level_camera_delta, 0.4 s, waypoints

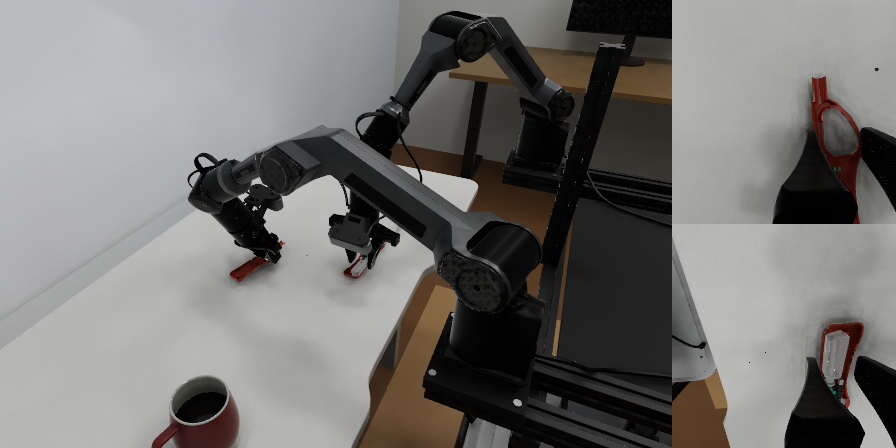R 52 580 774, -2 100 -1, -87 -1 50, 36. L -142 590 809, 34 87 37, 76 -2 -65, 38. Camera 611, 0 54 84, 100 0 0

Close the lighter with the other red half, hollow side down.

R505436518493502526513 L515459503496481485489
